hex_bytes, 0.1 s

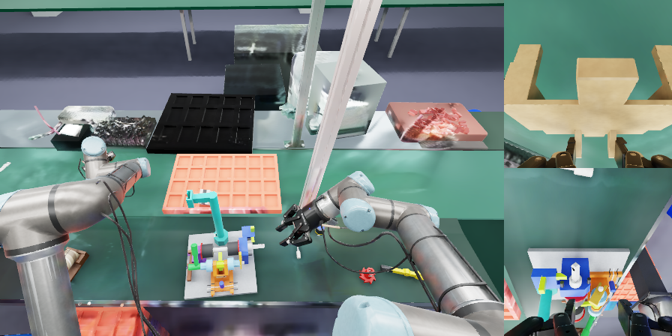R 96 800 437, -70 69 -16, 16 -6 -98, 50. L -697 900 848, -42 80 43, -70 2 -71, 44. Camera 974, 0 73 68, 100 0 0

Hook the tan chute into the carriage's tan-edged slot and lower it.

7EF8008078067F98056E082E8067C480E8197EDF56
